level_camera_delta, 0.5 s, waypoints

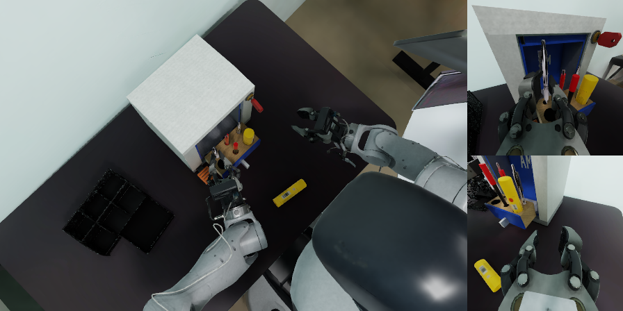R 186 1181 337, -90 23 36, 37 0 93, 41. L -47 1118 219, -33 -17 93, 94 0 34, 9. Camera 1334, 0 98 19, 100 0 0

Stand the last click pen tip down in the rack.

R500500500500500500499 L495507510500500504493
